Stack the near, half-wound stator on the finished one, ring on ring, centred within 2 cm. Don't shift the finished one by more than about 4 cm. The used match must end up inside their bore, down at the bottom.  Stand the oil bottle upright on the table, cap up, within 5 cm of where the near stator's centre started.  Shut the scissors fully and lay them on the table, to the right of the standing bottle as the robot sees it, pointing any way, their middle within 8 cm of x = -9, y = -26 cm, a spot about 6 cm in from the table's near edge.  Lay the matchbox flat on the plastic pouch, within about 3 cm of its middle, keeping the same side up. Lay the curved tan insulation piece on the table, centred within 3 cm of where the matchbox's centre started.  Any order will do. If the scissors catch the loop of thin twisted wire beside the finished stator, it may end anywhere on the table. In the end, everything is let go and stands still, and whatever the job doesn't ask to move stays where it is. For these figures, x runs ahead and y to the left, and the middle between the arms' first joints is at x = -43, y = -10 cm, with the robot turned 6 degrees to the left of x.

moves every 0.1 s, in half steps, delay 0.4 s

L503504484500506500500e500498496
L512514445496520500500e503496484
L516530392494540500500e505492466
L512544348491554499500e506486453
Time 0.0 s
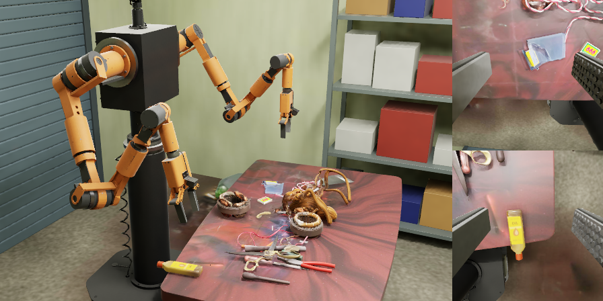C520 R473680594524596490460501408073e410663597 L564676775501600500465500406073e516650799

L500554316489564500500e504482443
L482562302489568500500e504478435
L465564302489568498500e500476432
L452564317490564497500e499474434
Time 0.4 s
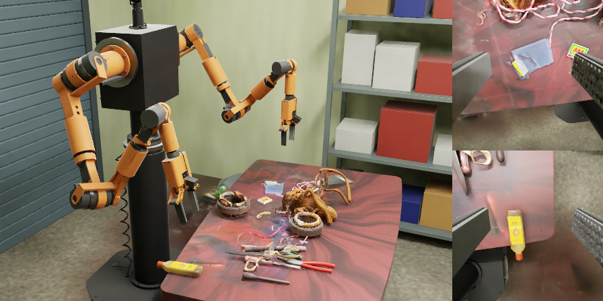C520 R473680594524596490460501408073e410663597 L565682758500600497446498416073e516649793

L448558342490556497500e497474439
L454548374492548495500e496476448
L467536410493536494500e497482463
L481520449497520497500e498488477
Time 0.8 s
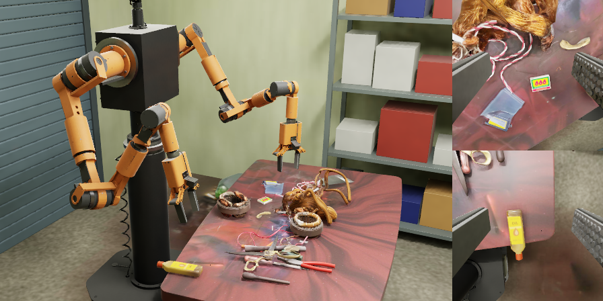C520 R473680594524596490460501408073e410663597 L559696716497600491411493454073e517644780

L496504482497506499500e502494493
L503498497
hold
L504498500
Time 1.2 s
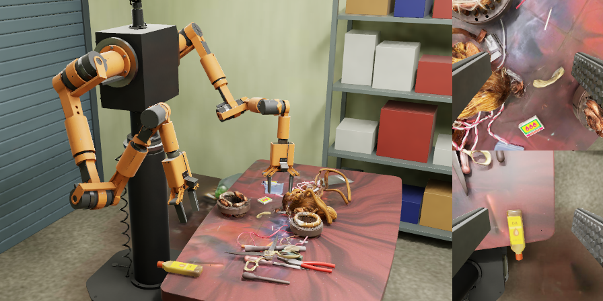C520 R473680594524596490460501408073e410663597 L549706692496599488401494485073e516640769

L504498500
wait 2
L492522479499508498500e493498488
L471572440496526495500e478496463
L458602420495538491500e469496450
L465582440497530492500e474494458
L487532475499512496500e489496481
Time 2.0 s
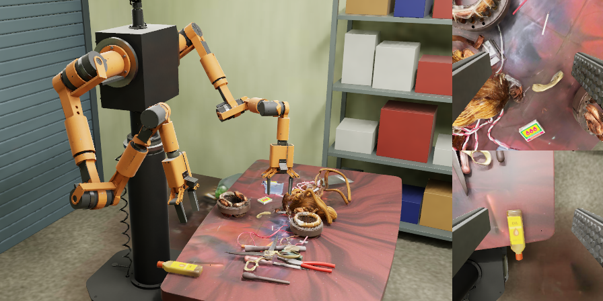C520 R473680594524596490460501408073e410663597 L549707690496599487401495488073e515639768

L498504494
hold
hold
hold
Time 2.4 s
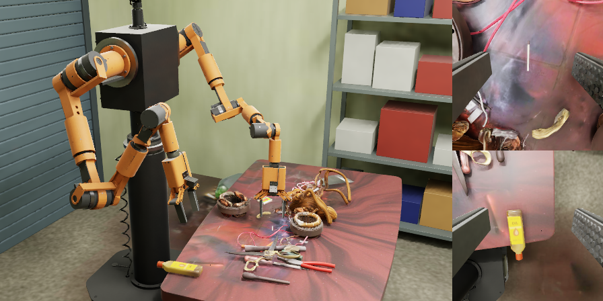C520 R473680594524596490460501408073e410663597 L541724677497599485400499509073e511639760

L500502500500500500460
L503504501500500500460
L502506499500500500460
L502508499500500500470
L503510501500500500488e511490502
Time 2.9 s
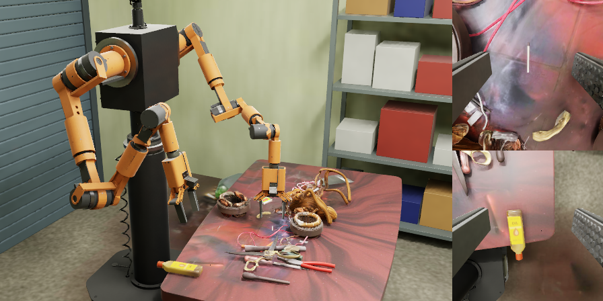C520 R473680594524596490460501408073e410663597 L541724677498599485400499510068e510639760

L502508499e511490502
L502504499
L502504499
L502506499
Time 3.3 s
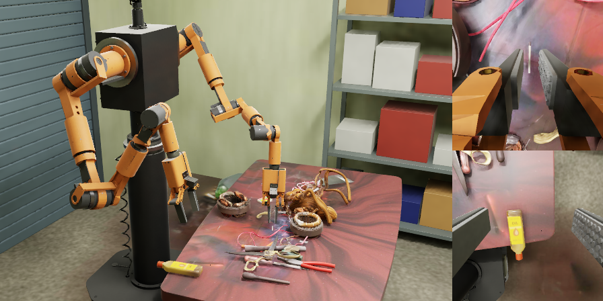C520 R473680594524596490460501408073e410663597 L541725677498599484400499510014e510638760

L500506500
L499504498
L500504500
L500506500
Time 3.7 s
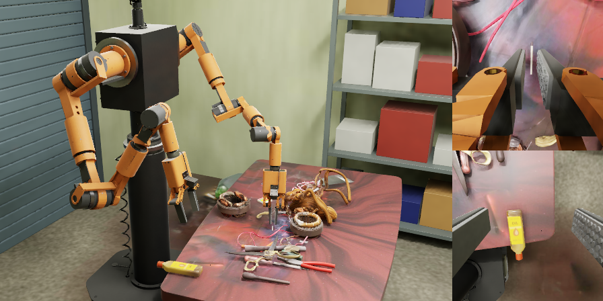C520 R473680594524596490460501408073e410663597 L542727677498599484400499509012e512637760

L502506499
L502504499
L500504500
hold
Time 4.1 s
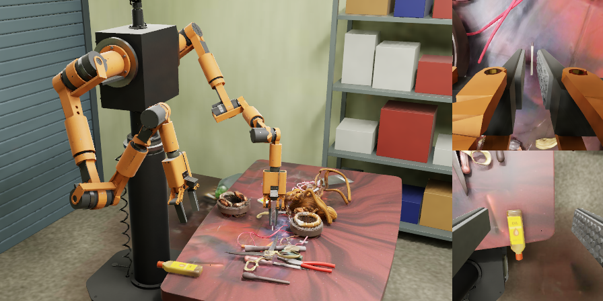C520 R473680594524596490460501408073e410663597 L542727677498599484400499509012e512637760

L499504498
L499504498
L500504500
L500506500
